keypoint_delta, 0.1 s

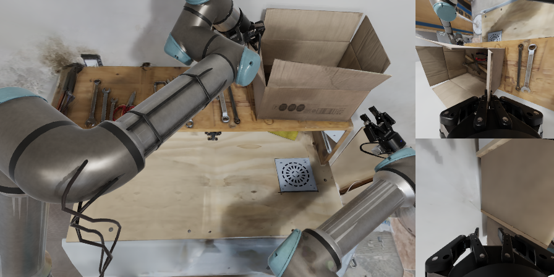R 630 843 689, -60 -38 71, -76 0 -65, 54. L 153 573 719, 53 77 34, -82 57 -1, 4. Camera 1068, 2 83 55, 100 -3 0

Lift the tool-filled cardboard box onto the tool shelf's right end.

R502503499504500503497500497 L497501499503497500496502500
